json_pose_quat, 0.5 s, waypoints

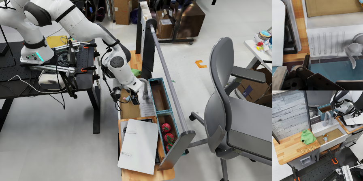R 647 -380 306, 31 2 -95, 2 100 3, 89. Camera 585 -971 1160, 5 61 -79, 100 -8 0
{"arm": {"position": [0.647, -0.380, 0.306], "rotation": [0.154, 0.015, 0.988, 0.013], "gripper": 0.089}}

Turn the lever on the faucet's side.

{"arm": {"position": [0.675, -0.377, 0.231], "rotation": [0.171, 0.005, 0.985, 0.009]}}
